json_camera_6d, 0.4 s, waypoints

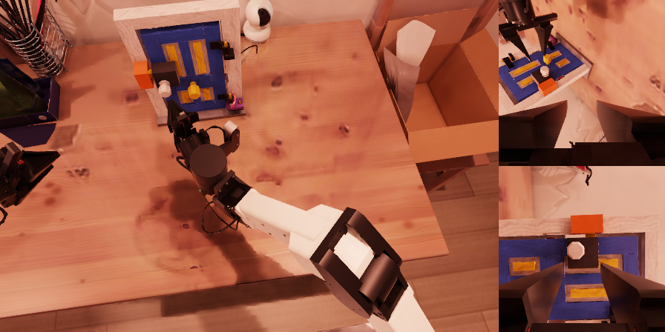R -157 -114 662, -49 -80 34, 4 -41 -91, 41. L -350 -6 558, 39 -38 84, -65 53 55, 36. Camera 752, 0 -40 -91
{"right": {"position": [-0.157, -0.114, 0.662], "rotation": [-0.872, 0.433, -0.227, 0.036, -0.406, -0.913], "gripper": 0.041}, "left": {"position": [-0.350, -0.006, 0.558], "rotation": [0.655, 0.755, 0.036, -0.645, 0.534, 0.546], "gripper": 0.036}}

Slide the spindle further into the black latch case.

{"right": {"position": [-0.172, -0.135, 0.681], "rotation": [-0.947, 0.291, -0.137, 0.005, -0.411, -0.912], "gripper": 0.042}, "left": {"position": [-0.350, -0.006, 0.558], "rotation": [0.655, 0.755, 0.035, -0.645, 0.534, 0.546], "gripper": 0.036}}
